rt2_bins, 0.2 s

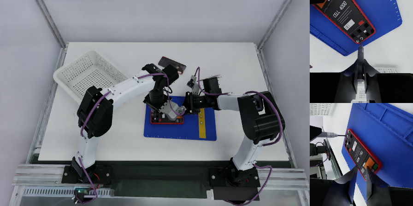R 288 -89 35, 14 82 -56, 33 -57 -75, 23. L 289 38 98, -7 -8 -99, -79 62 1, 14. Camera -157 15 946, 48 1 -88, 2 -100 -1

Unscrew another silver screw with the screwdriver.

0 127 128 127 127 128 128 191 128 128 125 130 129 130 255
